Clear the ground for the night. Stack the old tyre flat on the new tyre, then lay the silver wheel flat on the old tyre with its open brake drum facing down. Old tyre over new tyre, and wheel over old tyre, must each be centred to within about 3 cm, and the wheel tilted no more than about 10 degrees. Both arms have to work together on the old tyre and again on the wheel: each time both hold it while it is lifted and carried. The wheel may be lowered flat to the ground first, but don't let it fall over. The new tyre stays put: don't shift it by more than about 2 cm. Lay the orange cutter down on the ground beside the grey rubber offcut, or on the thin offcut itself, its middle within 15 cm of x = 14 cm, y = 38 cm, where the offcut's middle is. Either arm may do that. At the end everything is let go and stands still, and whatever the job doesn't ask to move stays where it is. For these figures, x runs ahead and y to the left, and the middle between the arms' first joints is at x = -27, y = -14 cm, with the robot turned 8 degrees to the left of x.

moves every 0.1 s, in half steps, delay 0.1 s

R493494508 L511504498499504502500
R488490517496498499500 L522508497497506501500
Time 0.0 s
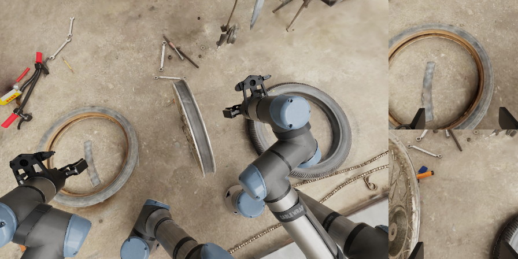C573 R542663323484588544593499536088 L392660267481587546594503534087

R481484523 L534512495497510503500
R477480528494498498500 L540516495497512503500
R478482526494498498500 L538514495497510503500
R477482528494498498500 L540516495497512503500
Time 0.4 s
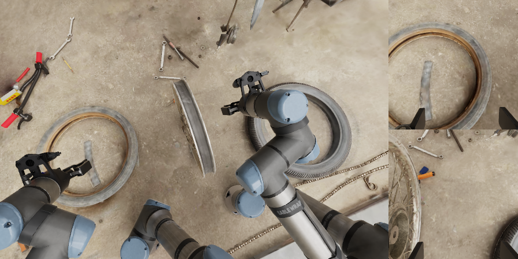C573 R540661326484589542593499536088 L396661267482587545595504531087

R475482529494498498500 L542516496497512503500
R474482531492498497500 L544516495495512502500
R473480533492496497500 L546518495495514502500
R473480533492496497500 L547518493495514502500
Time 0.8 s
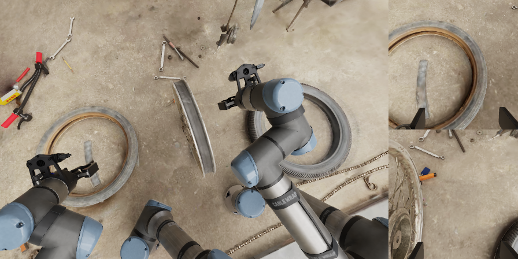C573 R537659329485590540593499537088 L400663266483588545596505526087

R473480533492496497500 L547518493497514503500
R471480532492496497500 L547518493497514503500
R471480532492496497500 L548518496497514503500
R478484526494496498500 L537514496497510501500
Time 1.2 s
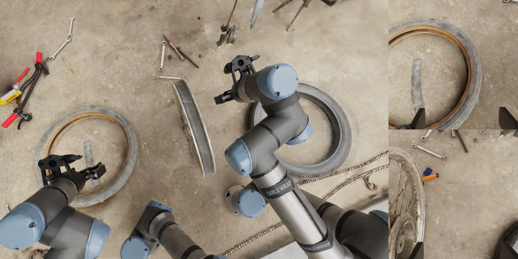C573 R533656333485592536592499539088 L407665266485588544598507520087

R478484526495496496500 L539514497497510501500
R475484527495496496500 L539516497497512501500
R473484528495496496500 L542516496497512501500
R470484530495494496500 L544518495497514501500
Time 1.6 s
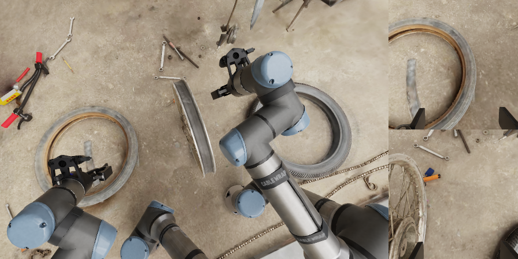C573 R531655336486593534591499540088 L411667265486589544598508516087

R470484532493494495500 L546518495497514501500
R470482532493494495500 L546518495497514501500
R468482531493494495500 L546518495497514501500
R468482531493494495500 L546518495497514501500
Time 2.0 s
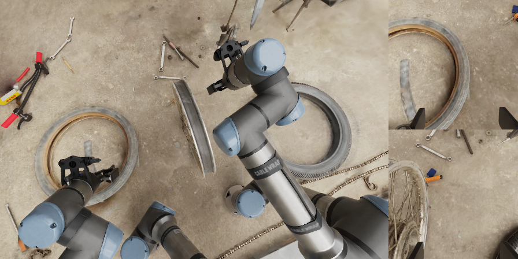C573 R527653340487594532590499543088 L416669265488589544599508510087

R474486525495494496500 L537516496497512501500
R472488524495494496500 L537516496497512501500
R472488524495494496500 L540516495499512502500
R470488525494492494500 L542516496499512502500
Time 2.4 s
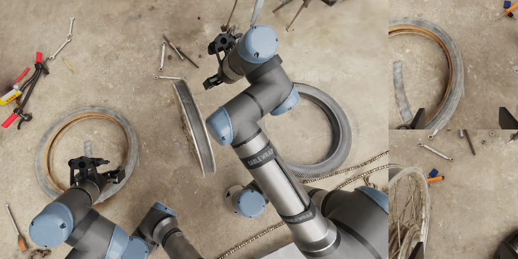C573 R524651344488595529589498545088 L422671264490589544600509504087

R467488526494492494500 L544518495499512502500
R465488528494492494500 L546518495500514500500
R465488528494492494500 L546518495500514500500
R463488527494492494500 L546518495500514500500
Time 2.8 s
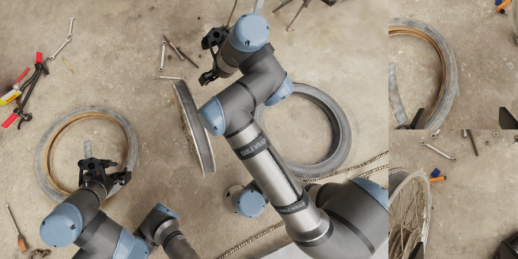C573 R520650347489596526588497548088 L427673264492589544600509499087

R463488527494492494500 L548518496498514499500
R470490523496494494500 L539514497498512499500
R469492521494492494489 L539514497498512499489
R467492520494492494489 L537516496500512500489
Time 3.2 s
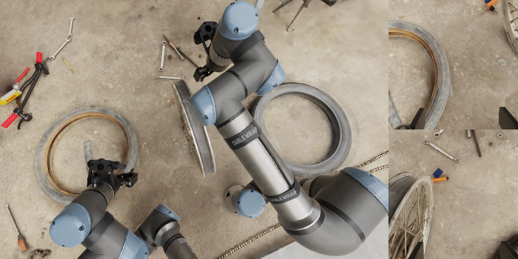C573 R515648350491597523586496551088 L432675264495590544599509493087

R465494521494490494489 L542516496500512500489
R462494523494490492490 L544518495500514500490
R460494522494490492500 L546518495500514500494
R460494524494490492500 L546518495500514500500
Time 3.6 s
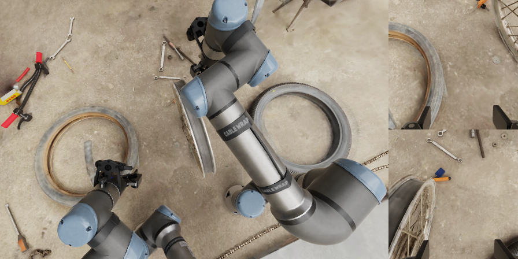C573 R511648352493598521584495554077 L437677263498590544599509488076

R460494524494490492500 L546518495502514501500
R465496519494490492500 L539516497502512501500
R464498517494490492494 L539516497502512501494
R462498516494490492494 L539516497503512499494
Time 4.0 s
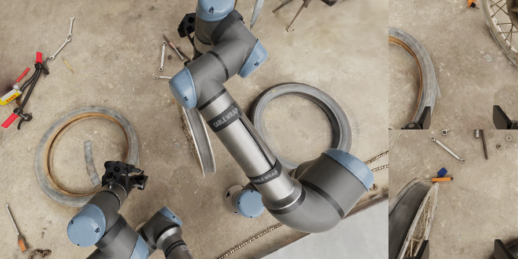C573 R507647355496598518581493558077 L442680263500590544598509482076

R460500516494490492494 L542516496501512498494
R458500517494488492490 L544516495501514498490
R458502517493488489500 L546516495503514499500
R456502516493488489500 L546516495503514499500
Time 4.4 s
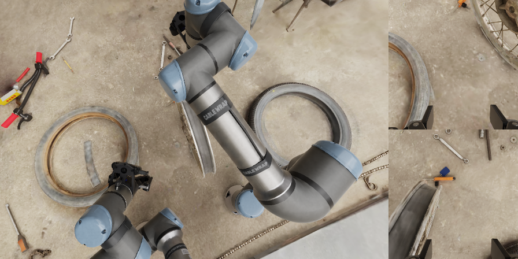C573 R502647357498599516578492562071 L447682262503589545597508477070

R456502516493488489500 L546518495503514499500
R456504516493488489500 L546518495503514499495
R457506514493486489500 L546518495503514499500
R455510514493486489500 L547518493503514499500
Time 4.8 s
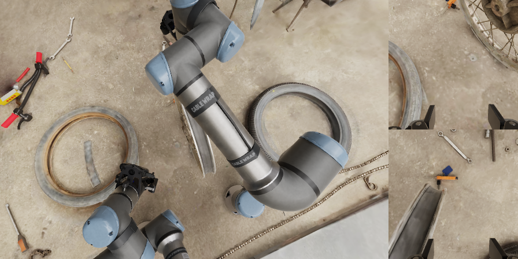C573 R497647359502599513575490566067 L453684261506589545596508472066

R455510512493486489500 L547518493503514499500
R455512512494486487500 L547518493503516497500
R455512512494486487500 L547516493503516497500
R456512510496486488500 L547516493503516497500
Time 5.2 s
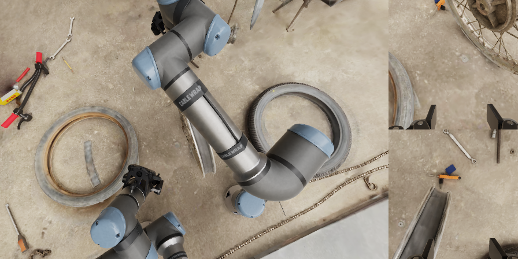C573 R491649360506599510570488570067 L458686261510589545594507466064

R456514510496486488492 L547516493504514499494
R459516509494484487492 L547516493504514499494
R459518509494484487492 L547518493505514498494
R459520507494484487490 L547518493505514498490
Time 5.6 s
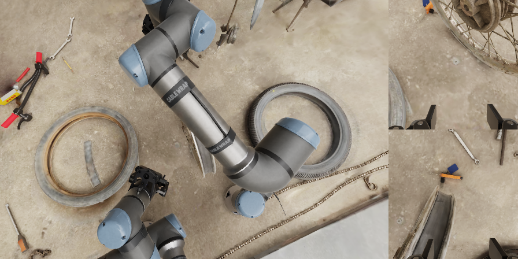C573 R486650361511599508565487575060 L464688260513588546591507460061

R459520507494484487500 L547518493505514498500
R457522506494484487500 L547518493505516498500
R466518505495488490500 L536514494503512499500
R469520504496488488500 L536512494504512499500
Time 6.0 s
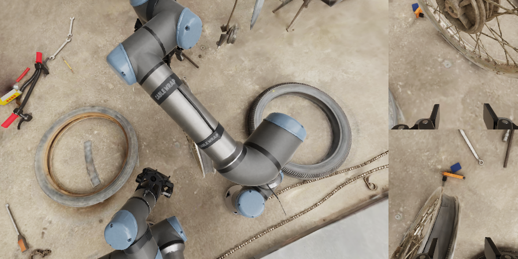C573 R481653362515599507559485579057 L469690259517587547589507455053

R469522504496486488500 L538512495505512498500
R469526504494486487500 L541514493505514498500
R467528503495484485500 L545516493505514498500
R467530503493484485500 L545516493505514498500
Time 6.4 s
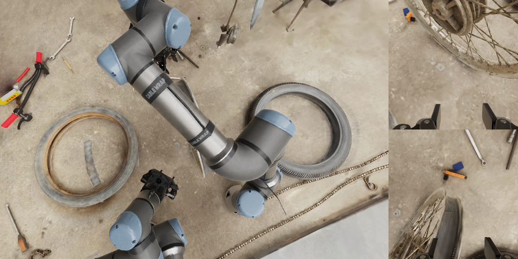C573 R478656362520598506554484583057 L474692258520586547587507450053

R469530504495484485500 L543516492505514498500
R471532503495484485500 L543516492505514498500
R473534503495484485500 L543516492507514498500
R474536501495482485500 L546516491508514496500
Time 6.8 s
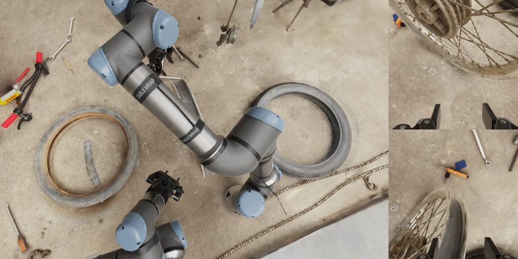C573 R474659363525597505548483586057 L478694258523585548584507446053

R474538501493482483500 L546516491508514496500
R474540501493482483500 L548516492508516496500
R478534501495484485500 L539514493505512498500
R482536502495484485500 L539514493505512498500
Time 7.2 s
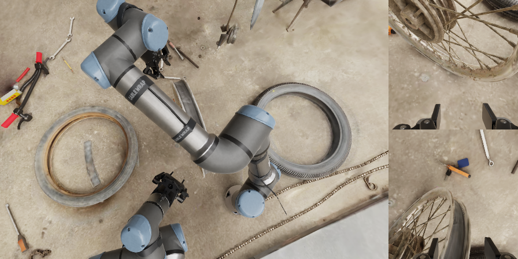C573 R471664363532595504540483590057 L485696257528583549580508441053

R485536501495484485500 L539514493507512498500
R487540502495484483500 L543516492507514498500
R487542500493482483500 L546516491507514498500
R487544500493482483500 L546516491508516496500
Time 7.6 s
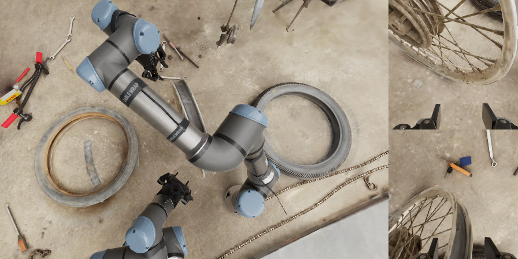C573 R469668363536593505534482593057 L489698256530582549578509437053

R489544500494482481500 L544516490508514496500
R492544499494482481500 L541516491508514496500
R494542500495484483500 L539516491507514498500
R496538499495484483500 L537514492507512498500
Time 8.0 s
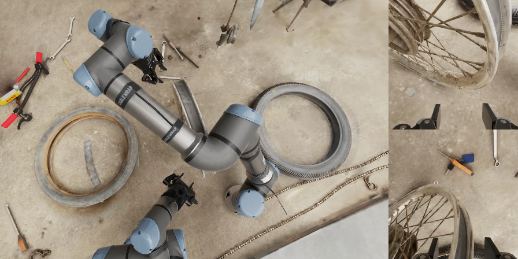C573 R468673363543590506524482595057 L494700254535579550573510433054

R496536499497486486500 L534512493507512498500
R498532499497486486500 L532512494505510498500
R498528499496488488500 L525510496505508498500
R500524500497490490500 L523508495504508499500
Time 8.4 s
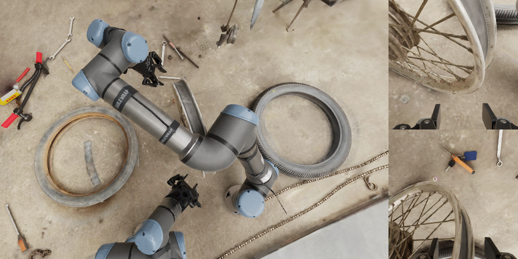C573 R467677363548587507518483597057 L498701254538578550570512430054

R500522500497492490500 L520508497504506499500
R500522500497492490500 L520508497503506499500
R500520500497492490500 L518508496503506499500
R500520500496492492500 L516506497503506499500
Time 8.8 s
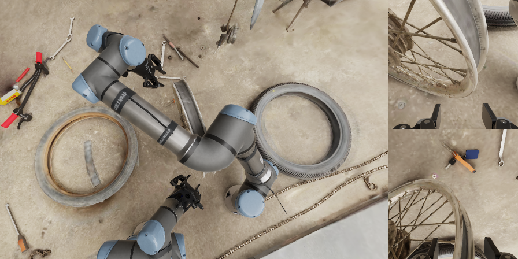C573 R467680363551586508514483598057 L501702253539577551568513428054

R502518501498492493500 L516506497503506499500
R502516501498494493500 L514506497
R502514501498494493500 L514504497
R500512500498496495500 L511504498503504499500
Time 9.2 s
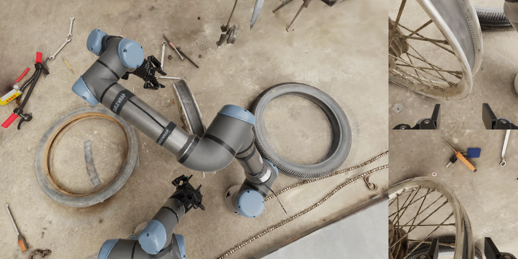C573 R468681363553584508510484598057 L503703253541576550567513427054

R500512500498496495500 L511504498
R500512500499496496500 L509504499
R500510500499496496500 L509504499503502499500
R500510500499496496500 L509504499
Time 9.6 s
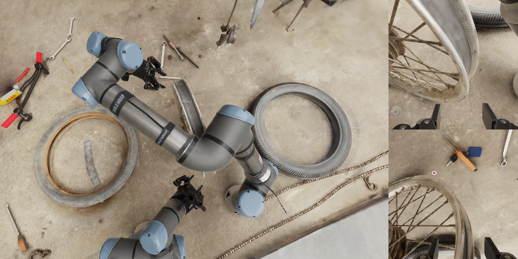C573 R468683363555583508509484598057 L504703253542576551566513426054

R500510500 L509504499502502501500
R500510500499496496500 L509504499502504501500
R500510500 L507504498
R500510500499496496500 L507504498
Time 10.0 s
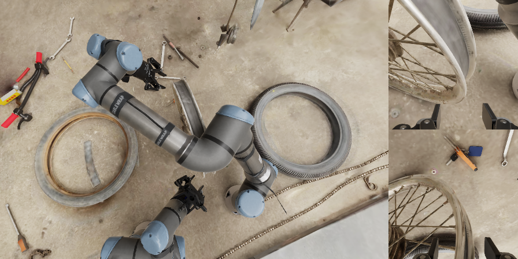C573 R468684363556582509507484599057 L505703252542575551565514425054

R500510500 L507504498
R500510500499496496500 L509504499503502499500
R500508500 L507502498
R500506500 L504502499
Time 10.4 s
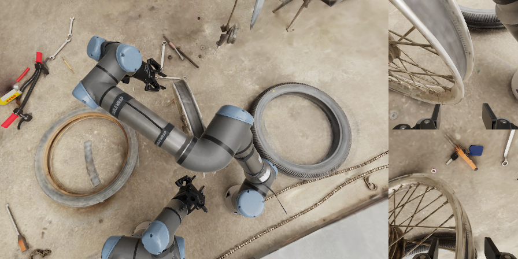C573 R468685362557582510505485599057 L506704252543575551564514425054

R500504500
hold
hold
hold
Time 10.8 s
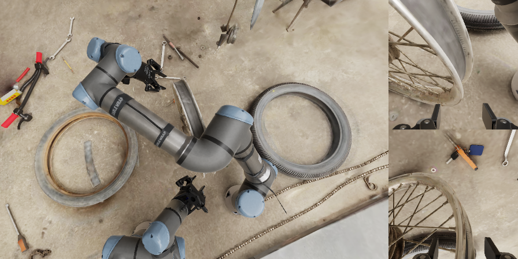C573 R468685362558581510504485599057 L506704252543574551564515425054

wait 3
R503506503 L503504503
R507510505 L506508508
R513518507 L510516514
R517520506 L511522517
R520520505 L513524517
R520520505 L513524517
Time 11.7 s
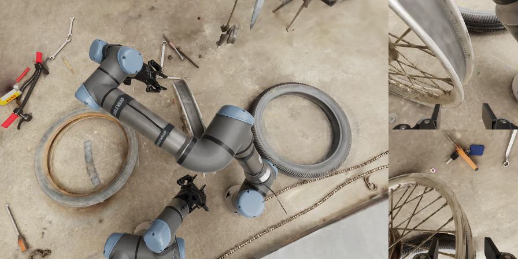C573 R469688363558581510504485599057 L507706254543574551564515425054

R520520505 L513522517
R518518504 L511520517
R516516504 L510520514
R516514504 L508518513
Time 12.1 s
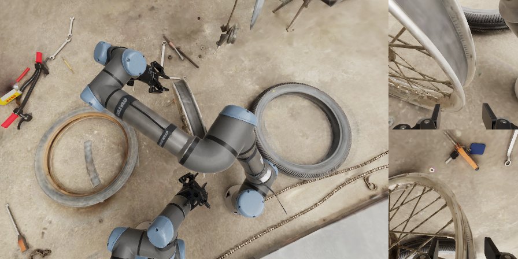C573 R471691364558581510504485599057 L509708256543574551564515425054

R514512503 L509516512
R511510504 L507514511
R511510504 L507514509
R509508503 L506512508
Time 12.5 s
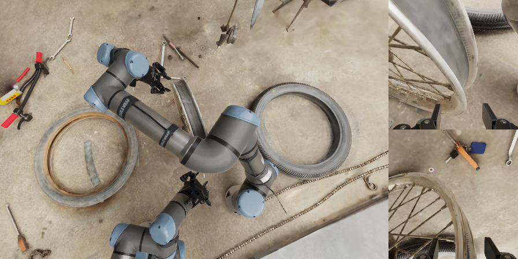C573 R472693364558581510504485599057 L510710257543574551564515425054

R509508503 L506510508
R508506501 L504510506
R508504501 L504508506
R508504501 L504508506
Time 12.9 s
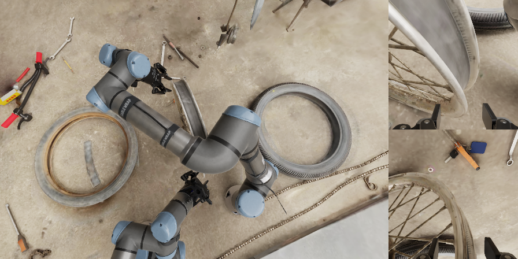C573 R473694364558581510504485599057 L511711258543574551564515425054

R508502503 L502508505
R506502502 L502508505
R506502502 L502508505
R506502502 L502508505
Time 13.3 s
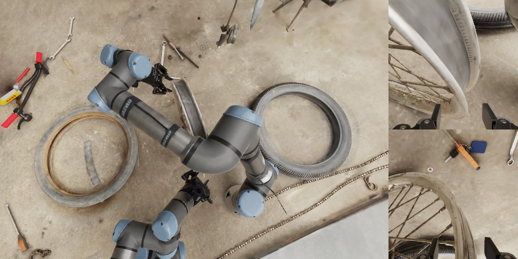C573 R474695364558581510504485599057 L511712258543574551564515425054

R506504502 L502506505
R506504502 L502506505
R506504502 L502506505
R506502500 L502506505
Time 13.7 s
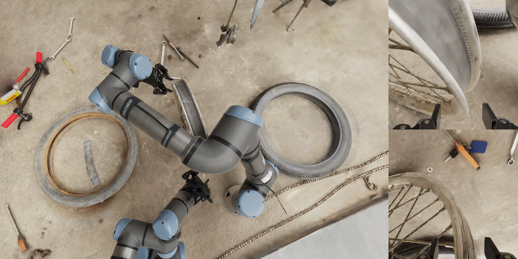C573 R474696365558581510504485599057 L512713259543574551564515425054

R506502500 L502508505
R506500500 L503506503
R504498501 L501504503
R504498501
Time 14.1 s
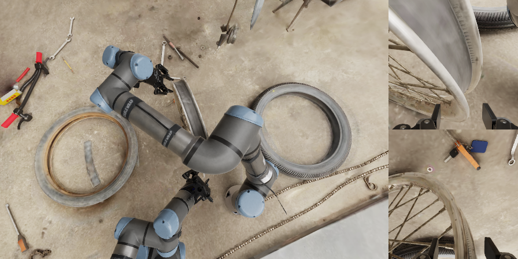C573 R475696365558581510504485599057 L512713260543574551564515425054

R502498501
hold
R502496501
R502496501
R502496501
R502496501
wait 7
R500500500498500499460 L500500500500500500460
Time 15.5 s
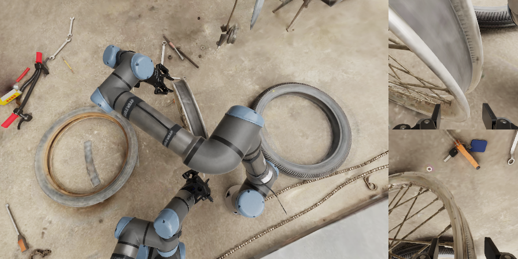C573 R475696365558581510504485599057 L512714260543574551564515425054

R500500500498500499460 L500500500500500500460
R500500500498500499460 L500500500500500500460
hold
R498504499500500500460 L500500500500500500460
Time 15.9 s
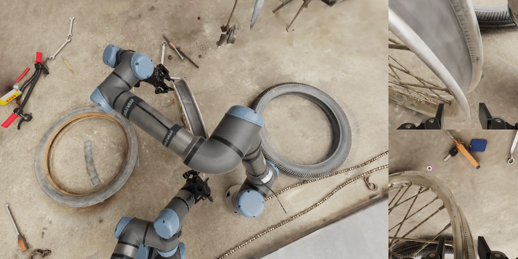C573 R475695365558581510504485599027 L512714260543574551564515425030

R498504499500500500474 L500500500500500500470
R498504499500500500483 L500500500500500500485
R498504499500500500483 L500500500500500500486
R498504499500500500486 L500500500500500500486
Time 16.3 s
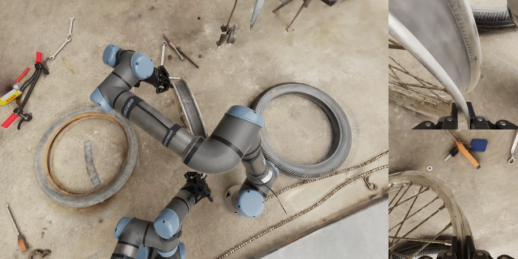C573 R475695365558581510504485599014 L512714260543574551564514425014

R500504500500500500486 L500500500500500500486
R500504500500500500486
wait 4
R499502497 L499498502
R499500496 L499496504
R500496494 L499494504
R502494494 L498490506
R502490494 L498488506
R502488494 L498484506
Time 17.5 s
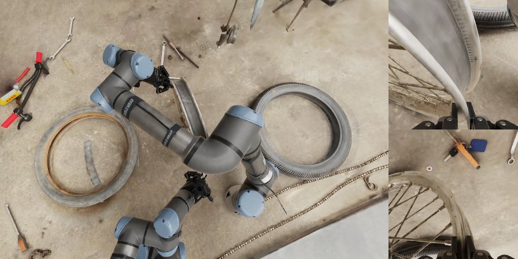C573 R475695365558581510504485599014 L512714260543575551564514424014

R502484494 L498482506
R500482494 L498478506
R500482494 L498476506
R499482496 L500474506
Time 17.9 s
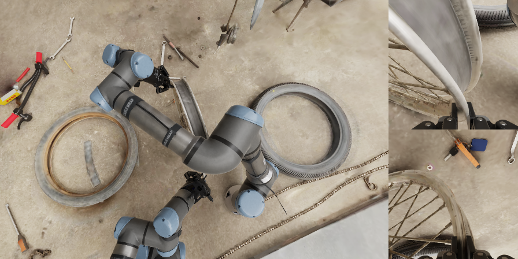C573 R475695365558581510504485599014 L512713259543575550564513424014

R501480496 L500474506
R501480496 L499472508
R501476496 L499468508
R501474496 L500466506
